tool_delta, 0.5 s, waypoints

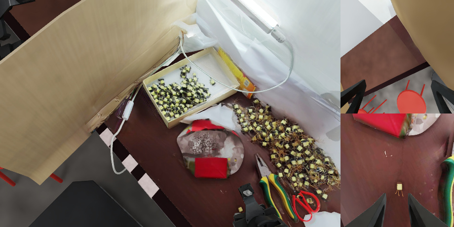R 188 808 63, -14 91 39, 94 -1 35, 33. L -272 469 388, 40 82 42, 22 36 -91, 99. Camera 845, 0 92 39, 100 0 0

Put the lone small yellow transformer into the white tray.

R502504526501496500501 L499502501
